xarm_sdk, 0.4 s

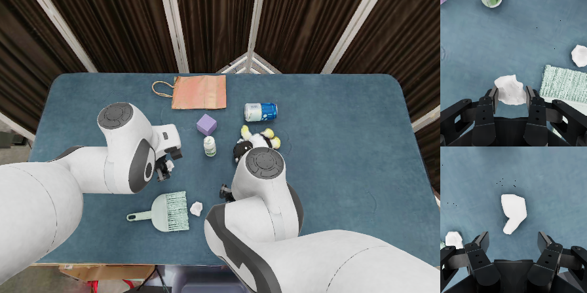R 353 -77 89, -6 5 -100, -29 -96 -3, 67. L 455 161 90, -1 -9 -100, -93 -37 4, 36. Camera 225 -20 849, 38 2 -93, 4 -100 0
right.set_servo_cartesian([352.6, -76.7, 89.3, -178.3, 4.4, -16.5])
right.set_gripper_position(665)
left.set_servo_cartesian([455.4, 161.4, 90.3, 177.7, -4.6, -68.4])
left.set_gripper_position(358)

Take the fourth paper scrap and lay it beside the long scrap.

right.set_servo_cartesian([380.4, -51.9, 149.6, -152.4, 28.6, -8.9])
right.set_gripper_position(668)
left.set_servo_cartesian([427.8, 123.8, 145.9, 164.1, -36.5, -63.1])
left.set_gripper_position(3)
